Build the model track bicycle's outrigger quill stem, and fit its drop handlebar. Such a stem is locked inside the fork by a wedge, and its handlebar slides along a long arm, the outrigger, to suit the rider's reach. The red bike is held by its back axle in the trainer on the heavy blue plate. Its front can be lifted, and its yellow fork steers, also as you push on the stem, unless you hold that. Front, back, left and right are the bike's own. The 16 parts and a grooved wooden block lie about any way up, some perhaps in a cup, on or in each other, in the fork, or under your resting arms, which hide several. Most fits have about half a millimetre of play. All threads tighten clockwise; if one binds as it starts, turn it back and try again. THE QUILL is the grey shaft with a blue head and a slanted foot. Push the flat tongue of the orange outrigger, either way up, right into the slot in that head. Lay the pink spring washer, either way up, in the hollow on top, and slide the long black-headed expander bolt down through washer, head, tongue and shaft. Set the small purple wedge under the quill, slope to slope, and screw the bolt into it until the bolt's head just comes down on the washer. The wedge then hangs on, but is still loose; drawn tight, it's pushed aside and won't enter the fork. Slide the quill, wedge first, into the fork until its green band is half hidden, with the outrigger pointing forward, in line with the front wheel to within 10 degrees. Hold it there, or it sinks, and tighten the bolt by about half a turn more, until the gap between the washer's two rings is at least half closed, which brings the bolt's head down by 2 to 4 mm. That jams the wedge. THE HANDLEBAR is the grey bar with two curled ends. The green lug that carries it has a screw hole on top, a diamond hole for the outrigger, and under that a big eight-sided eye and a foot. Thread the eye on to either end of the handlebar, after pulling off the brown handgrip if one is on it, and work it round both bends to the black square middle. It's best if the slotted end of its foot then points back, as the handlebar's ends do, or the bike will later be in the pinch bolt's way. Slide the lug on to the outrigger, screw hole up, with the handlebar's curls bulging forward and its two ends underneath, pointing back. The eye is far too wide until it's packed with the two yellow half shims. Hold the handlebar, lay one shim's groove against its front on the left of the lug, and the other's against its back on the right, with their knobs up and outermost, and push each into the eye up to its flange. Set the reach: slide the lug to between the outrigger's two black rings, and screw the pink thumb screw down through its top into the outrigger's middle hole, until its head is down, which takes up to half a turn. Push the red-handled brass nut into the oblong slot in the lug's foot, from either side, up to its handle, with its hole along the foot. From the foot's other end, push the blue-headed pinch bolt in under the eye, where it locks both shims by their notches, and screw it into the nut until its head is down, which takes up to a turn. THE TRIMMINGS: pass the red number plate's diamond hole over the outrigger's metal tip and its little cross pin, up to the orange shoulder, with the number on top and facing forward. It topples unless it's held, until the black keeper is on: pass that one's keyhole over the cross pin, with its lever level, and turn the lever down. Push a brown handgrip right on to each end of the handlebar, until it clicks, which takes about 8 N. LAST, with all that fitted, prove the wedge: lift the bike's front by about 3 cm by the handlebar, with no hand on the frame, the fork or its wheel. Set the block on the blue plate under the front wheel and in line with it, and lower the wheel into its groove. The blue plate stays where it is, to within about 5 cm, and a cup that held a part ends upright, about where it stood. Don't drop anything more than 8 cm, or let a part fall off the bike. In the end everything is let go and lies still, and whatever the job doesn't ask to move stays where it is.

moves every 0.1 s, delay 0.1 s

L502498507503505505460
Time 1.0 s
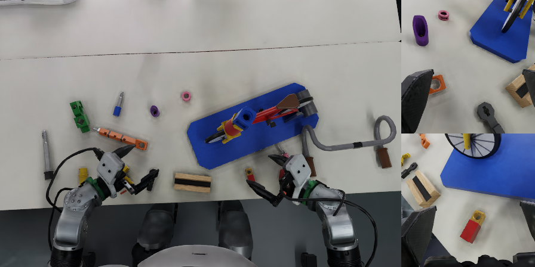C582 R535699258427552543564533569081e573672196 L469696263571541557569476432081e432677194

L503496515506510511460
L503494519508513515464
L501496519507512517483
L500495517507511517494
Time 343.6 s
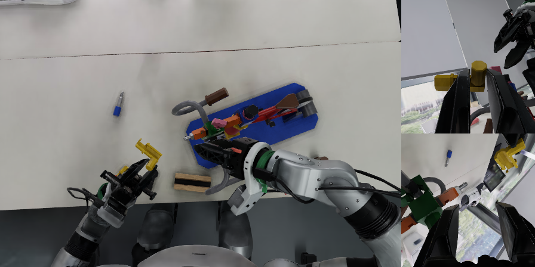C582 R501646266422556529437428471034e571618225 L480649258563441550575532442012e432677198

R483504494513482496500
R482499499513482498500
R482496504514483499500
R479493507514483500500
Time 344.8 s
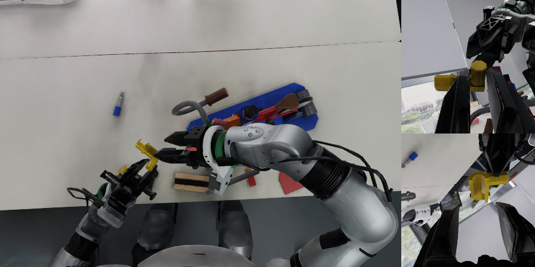C582 R483647265415552503462442428034e558616240 L480649258563441550575532442012e432677198

R493494506503497502500
R493493505503496502500
R496495505503498501500
R499496505
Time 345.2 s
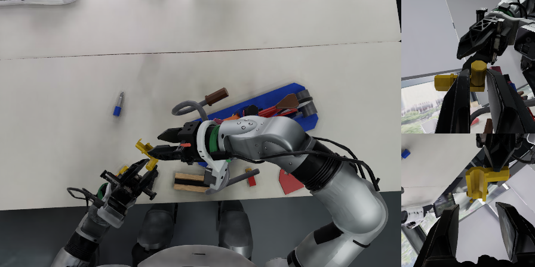C582 R480646266414551499466442426034e555617242 L480649258563441550575532442012e432677198

R501497504
R501496503
R500497502
R500497502
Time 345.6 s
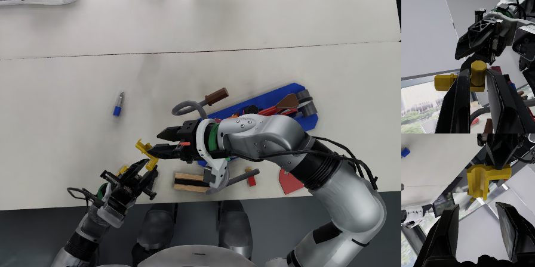C582 R480646266414551499467442425034e555617242 L480649258563441550575532442012e432677198

R500497503
R501497502
R500497502
R500499500
hold
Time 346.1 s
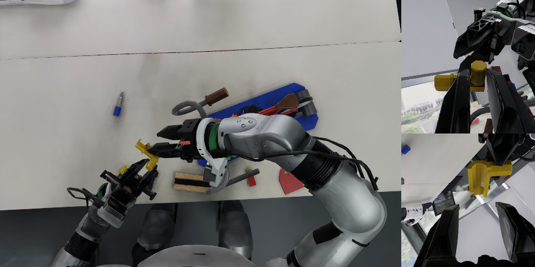C582 R480645267414551500466443425034e555617242 L480649258563441550575532442012e432677198

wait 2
R493502500
R488503500
R486504500
R491502501
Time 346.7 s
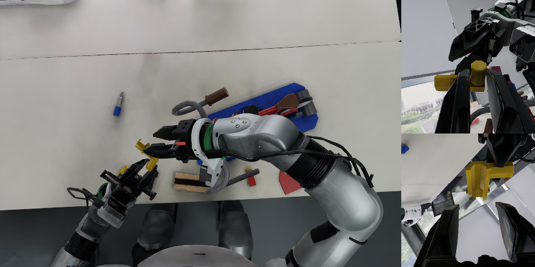C582 R478646267414551500467444424034e553617243 L480649258563441550575532442012e432677198

R493503501
R493504501
R492505500
R493505500
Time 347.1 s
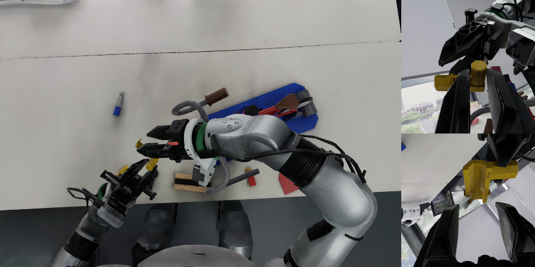C582 R475647267414551501467444424034e551617244 L480649258563441550575532442012e432677198

R493504500
R492505500
R494504500
R497502501
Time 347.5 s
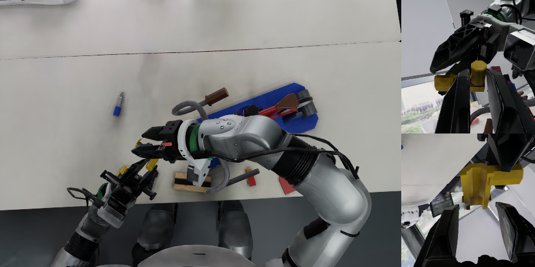C582 R473648267414551500467444424034e550617245 L480649258563441550575532442012e432677198

hold
hold
hold
hold
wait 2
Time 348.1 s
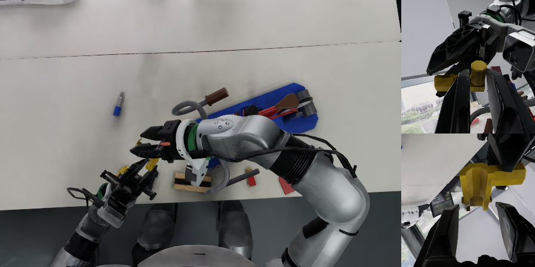C582 R472648267414550500467444424034e549618246 L480649258563441550575532442012e432677198

R500502500
hold
hold
hold
hold
